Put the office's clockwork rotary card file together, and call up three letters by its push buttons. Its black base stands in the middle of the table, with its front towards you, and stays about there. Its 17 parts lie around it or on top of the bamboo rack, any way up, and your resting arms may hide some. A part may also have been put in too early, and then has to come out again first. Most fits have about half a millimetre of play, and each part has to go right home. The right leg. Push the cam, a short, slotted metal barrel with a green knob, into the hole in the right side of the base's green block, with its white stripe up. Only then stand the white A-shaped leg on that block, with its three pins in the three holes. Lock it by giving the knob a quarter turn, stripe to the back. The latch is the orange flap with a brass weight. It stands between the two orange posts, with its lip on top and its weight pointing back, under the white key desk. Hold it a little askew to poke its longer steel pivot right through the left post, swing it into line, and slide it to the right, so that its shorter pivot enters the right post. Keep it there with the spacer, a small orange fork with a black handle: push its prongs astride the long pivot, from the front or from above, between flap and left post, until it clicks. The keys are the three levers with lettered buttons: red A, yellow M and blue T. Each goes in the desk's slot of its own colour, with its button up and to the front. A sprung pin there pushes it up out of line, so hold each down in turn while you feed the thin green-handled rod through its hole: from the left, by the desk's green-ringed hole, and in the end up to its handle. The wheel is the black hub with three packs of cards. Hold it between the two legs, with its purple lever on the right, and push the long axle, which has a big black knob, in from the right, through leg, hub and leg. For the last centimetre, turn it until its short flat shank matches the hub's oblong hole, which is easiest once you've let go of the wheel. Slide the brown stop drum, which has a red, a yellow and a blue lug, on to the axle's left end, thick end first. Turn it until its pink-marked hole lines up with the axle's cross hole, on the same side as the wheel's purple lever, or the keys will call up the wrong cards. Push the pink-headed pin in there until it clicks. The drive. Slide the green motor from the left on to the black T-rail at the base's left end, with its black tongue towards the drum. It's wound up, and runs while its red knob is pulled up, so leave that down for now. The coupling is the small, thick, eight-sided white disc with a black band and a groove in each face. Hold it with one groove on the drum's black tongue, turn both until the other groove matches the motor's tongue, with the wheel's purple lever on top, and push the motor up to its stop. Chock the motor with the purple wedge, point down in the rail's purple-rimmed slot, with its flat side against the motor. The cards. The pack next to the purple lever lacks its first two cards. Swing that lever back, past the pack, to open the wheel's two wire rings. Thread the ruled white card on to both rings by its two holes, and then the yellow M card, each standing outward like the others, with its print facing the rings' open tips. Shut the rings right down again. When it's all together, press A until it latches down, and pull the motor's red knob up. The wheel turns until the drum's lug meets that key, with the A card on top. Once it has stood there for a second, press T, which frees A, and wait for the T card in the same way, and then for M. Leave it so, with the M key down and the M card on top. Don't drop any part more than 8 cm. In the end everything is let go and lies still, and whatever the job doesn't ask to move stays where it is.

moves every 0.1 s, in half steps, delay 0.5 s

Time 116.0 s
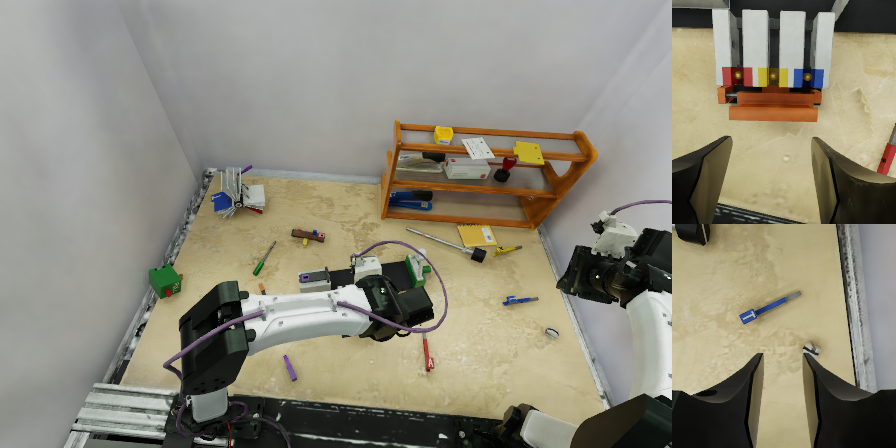C553 R628661336516576563597500476031 L513680323489581557598500519061

L414478529518490505500
L416482529520490502500
L420482534524490498500
L425486538526490494500
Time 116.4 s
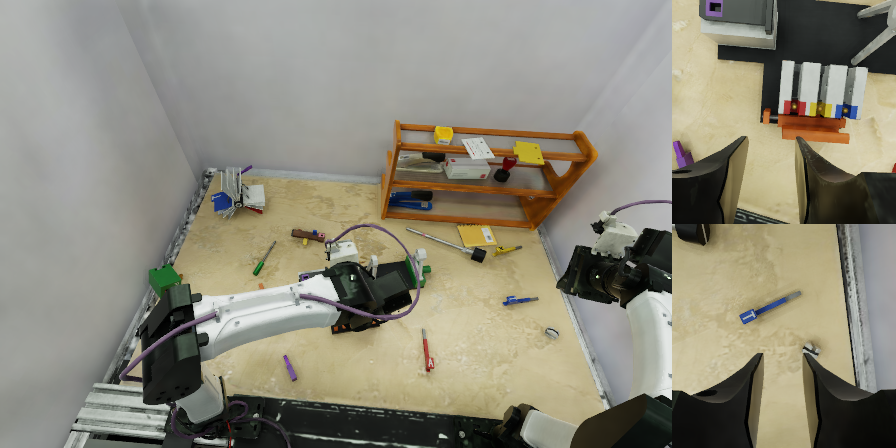C553 R628661336516576563597500476031 L498670328483576563597500525037

L435490539526490494500
L441506539523490492500
L449520538523492492500
L455532536523492492500
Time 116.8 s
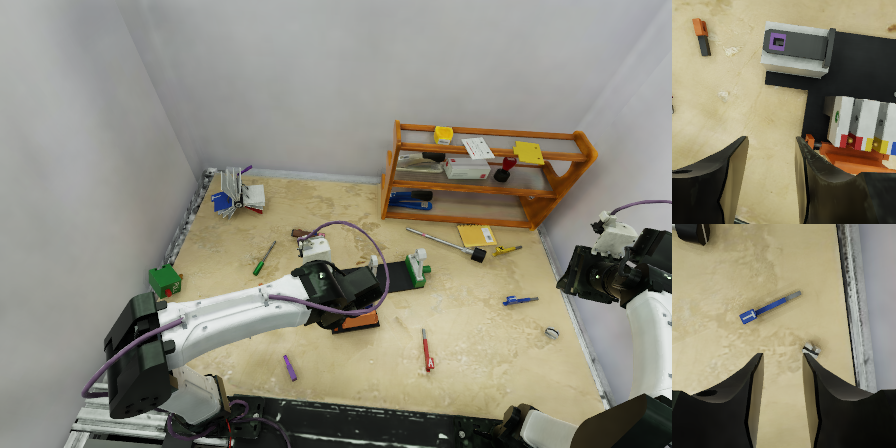C553 R628661336516576563597500476031 L485670331476572566595504530037

L465542535523494492500
L479546538523496490500
L485548537523496490500
L488542531519496490500
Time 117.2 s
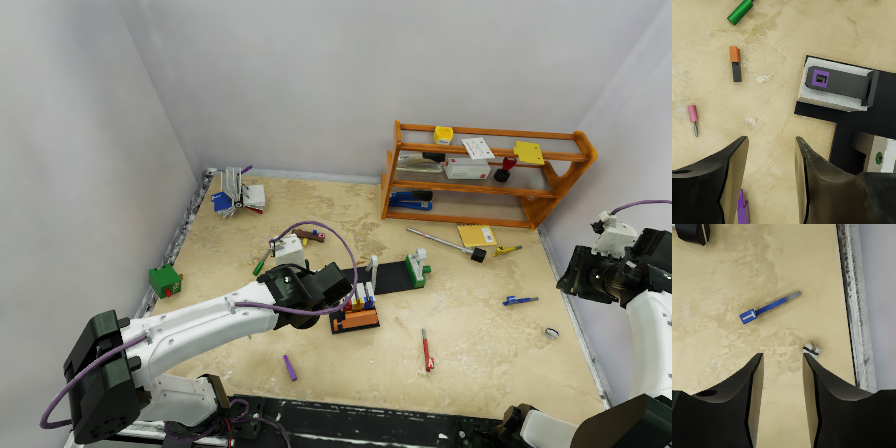C553 R628661336516576563597500476031 L471673335471565570593502537037

L494530527517498491500
L498522522514498493500
L498518520512498493500
L499516518510498495500
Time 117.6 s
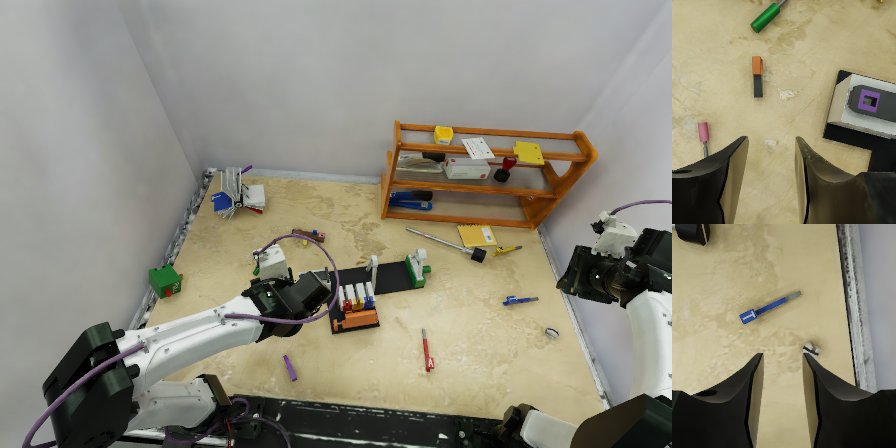C553 R628661336516576563597500476031 L462683336467562571591503540037

L499516514508498495500
L501512512508498497500
L501510512508498497500
L503506512506498498500
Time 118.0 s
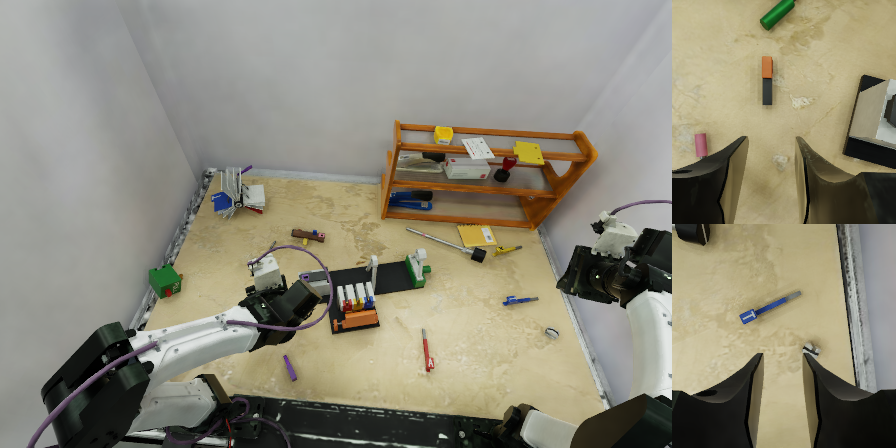C553 R628661336516576563597500476031 L458691337466559573591501542037

L501506510
L498506506504498498500
L498504506
L500500506
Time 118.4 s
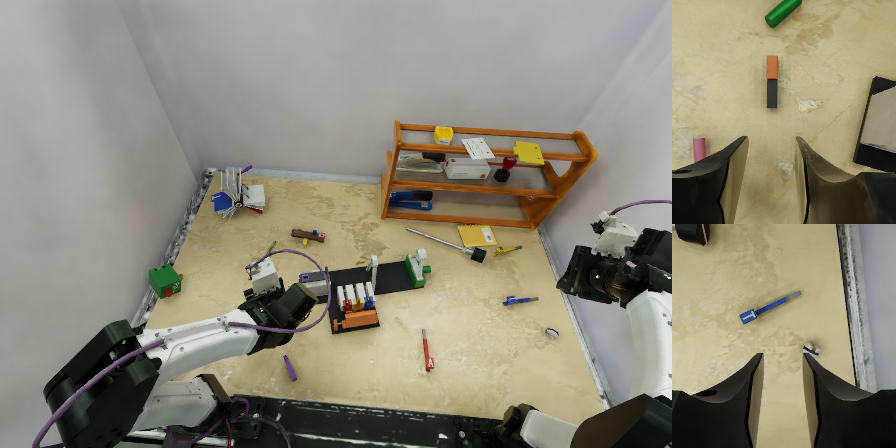C553 R628661336516576563597500476031 L457694337465559573590501543037

L505496510
L507496510
L507496510
L507496508
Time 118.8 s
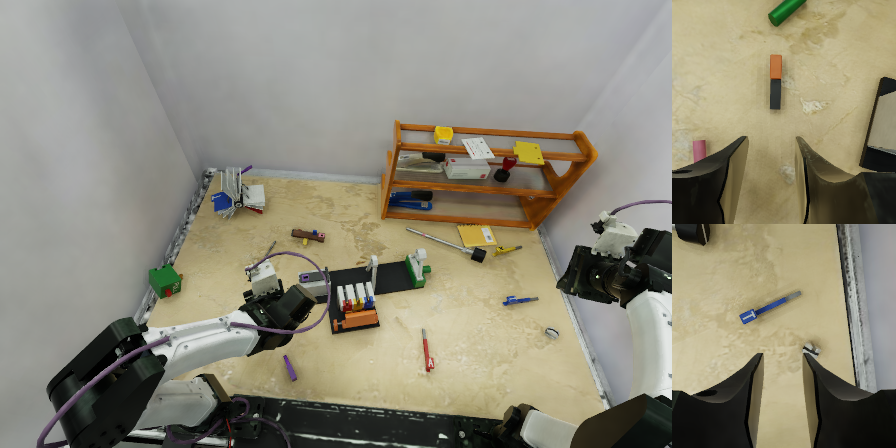C553 R628661336516576563597500476031 L456696337464559572590502543037

L505496508
L504498506
hold
hold
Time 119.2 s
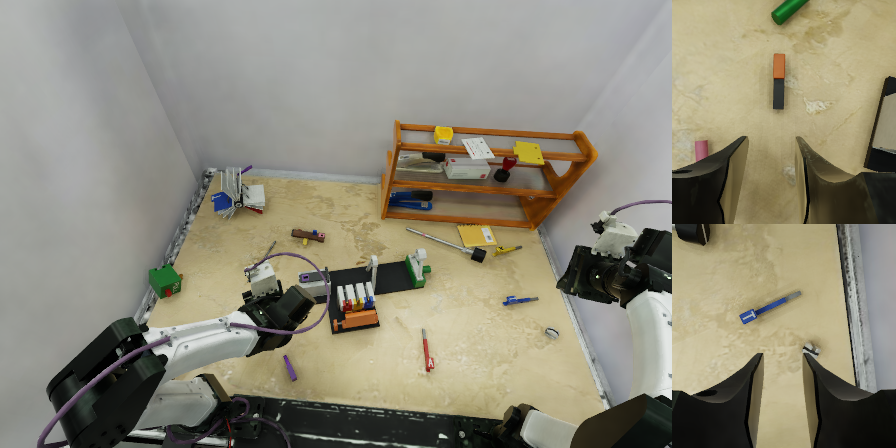C553 R628661336516576563597500476031 L455696337464558573590502543037

hold
hold
hold
L501504516500502498500
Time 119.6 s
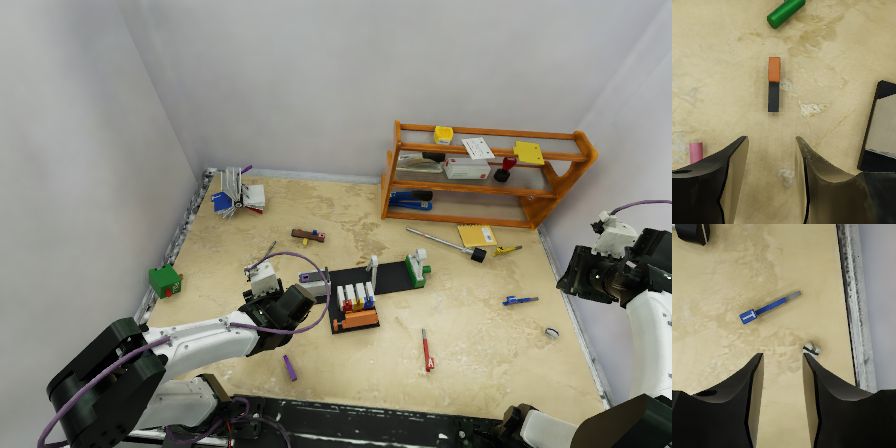C553 R628661336516576563597500476031 L456696338464558573590500544037

L500512530502504498500
L500512530502506498500
L500518526500506496500
L504518522500508496500
L504520522498506494500
L503522518496508494500
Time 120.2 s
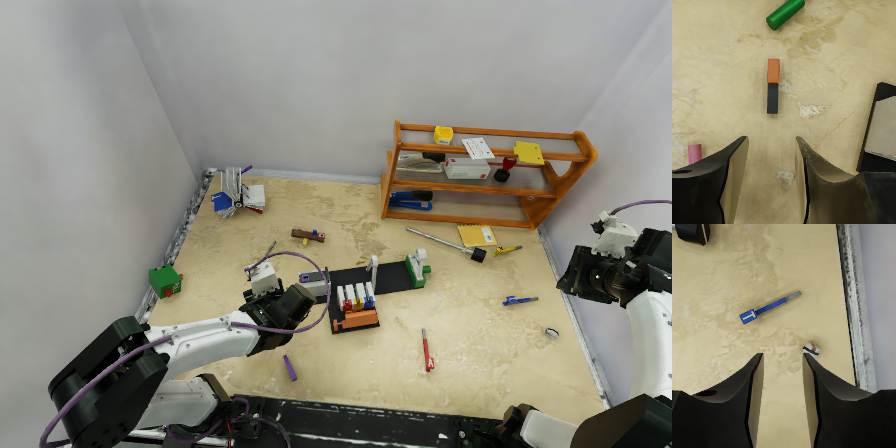C553 R628661336516576563597500476031 L455696340463557574589500545037

L507518517498508494500
L509516515498508494500
L509516513498508494500
L507518512496506494500
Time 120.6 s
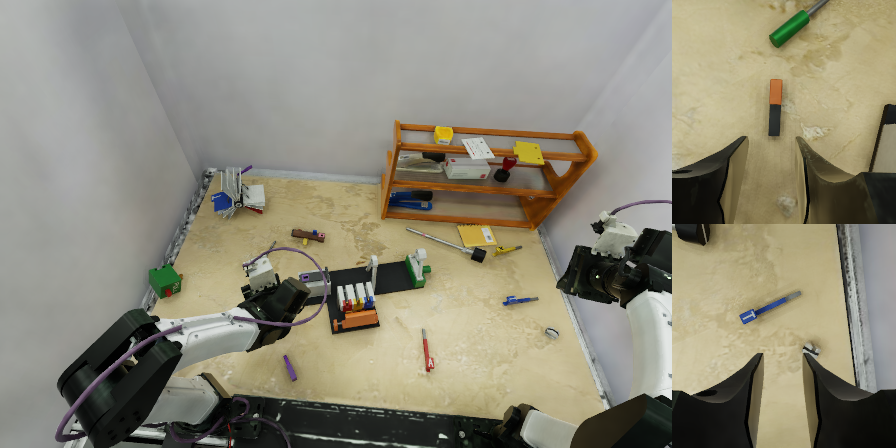C553 R628661336516576563597500476031 L453698343462556574589501545037

L505518510496506494500
L506514506496506494500
L510510503498506494500
L514506501498506494500
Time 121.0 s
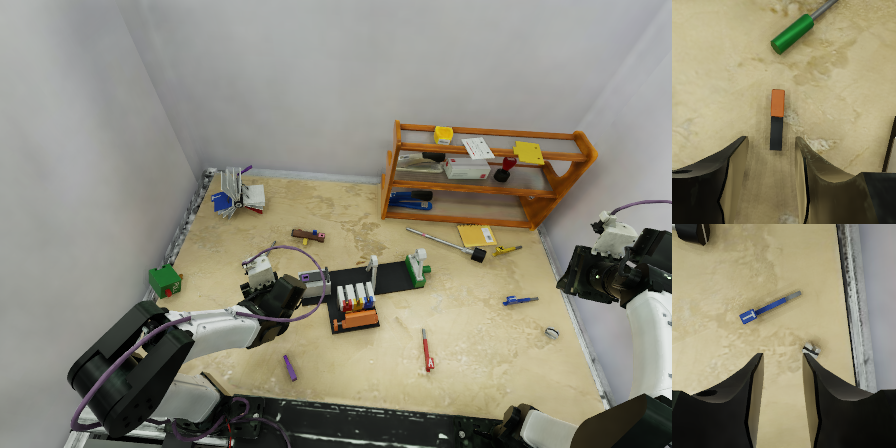C553 R628661336516576563597500476031 L451701345461556573589502545037

L514506501498506494500
L512506499498506494500
L512506499498506494500
L512506499498506494500
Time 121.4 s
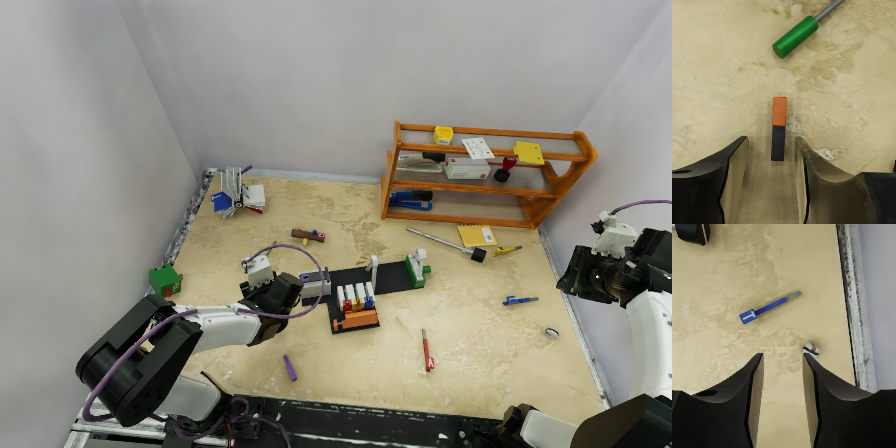C553 R628661336516576563597500476031 L450702347461556573589503546037

L510506497498504496500
L506506498
L504504496
L502504496
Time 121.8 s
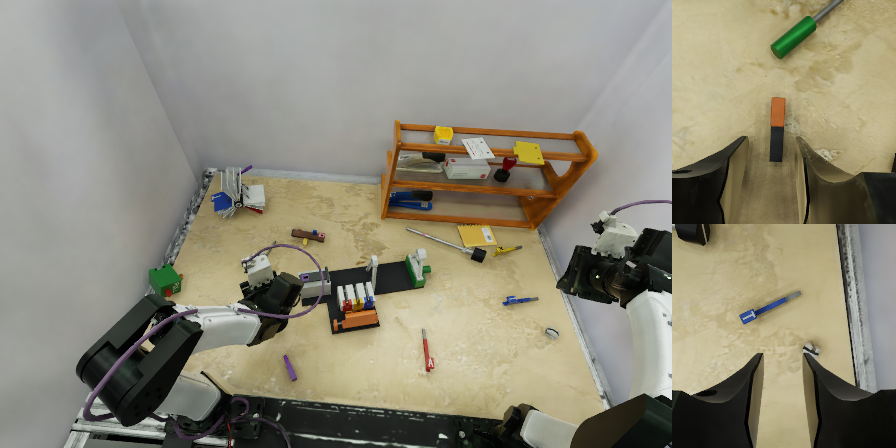C553 R628661336516576563597500476031 L451702347462556573589502545037

L502504496
L500504496
L500504496
L500504496
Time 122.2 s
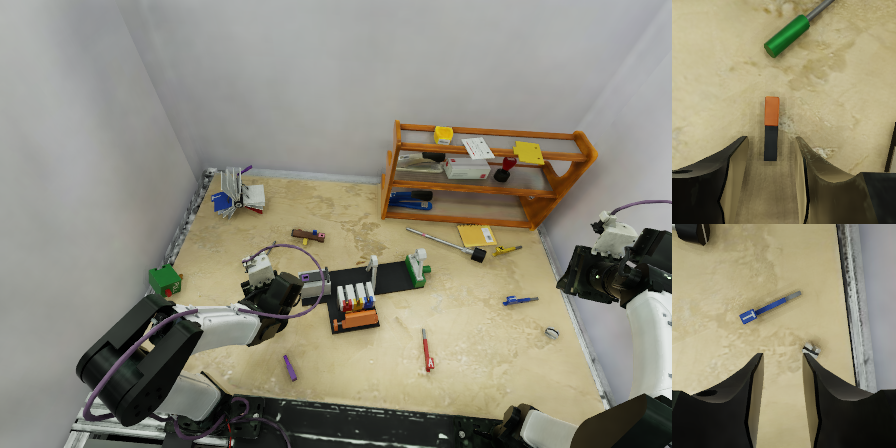C553 R628661336516576563597500476031 L451702347463557574590500544037

L500504496
L498504496
L498504496
L498504496
L498502496
L498504496498500500463
L498504496498500500463
L498504496496500500475
L496504494496500502492
L496504494496500502492
L496504494498500502492
L493490490494500504492
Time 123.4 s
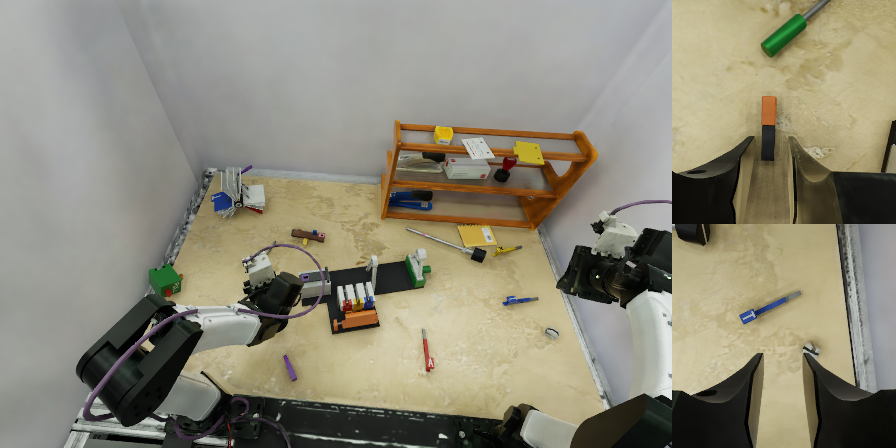C553 R628661336516576563597500476031 L452702347464557574590499544017

L489474485490500507492
L495454492496500502492
L502434504502500500492
L508436519510498497492
L513440533516496495492
L513452533518496495492
L513458533518496495492
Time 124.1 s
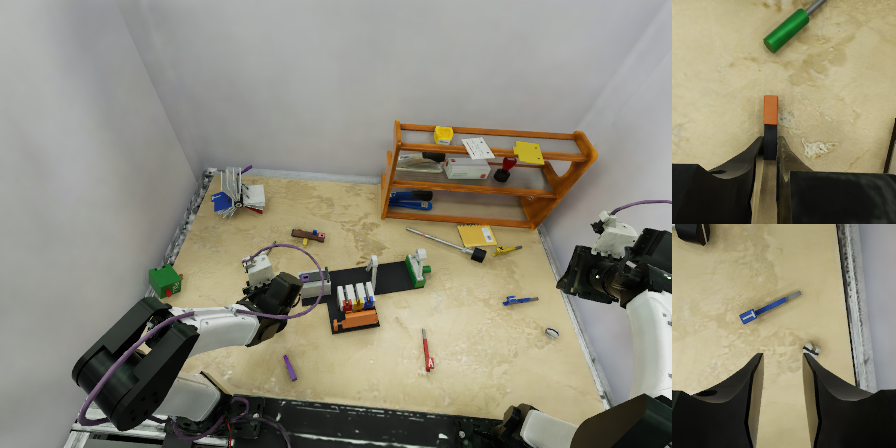C553 R628661336516576563597500476031 L451702344464561571590504542010

L515456537521496492492
L515456539521496492492
L515458537521496492492
L510464531520496494492
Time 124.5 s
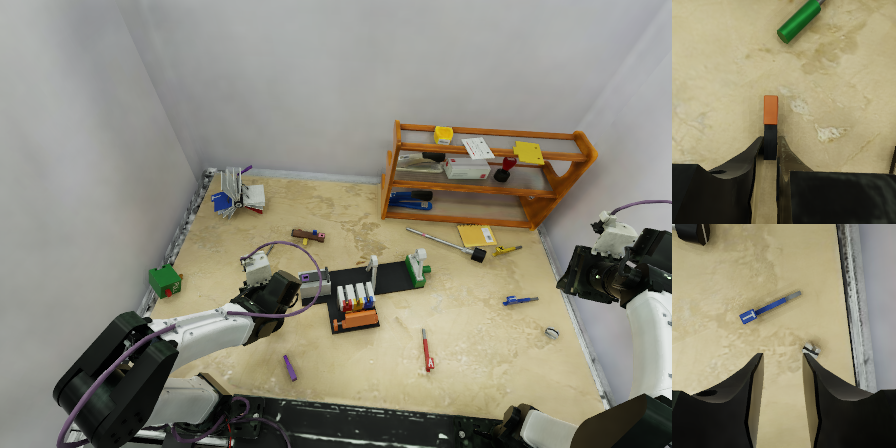C553 R628661336516576563597500476031 L450700342464563569591507541010

L504474522514496497492
L497486510508496499492
L496494504
hold
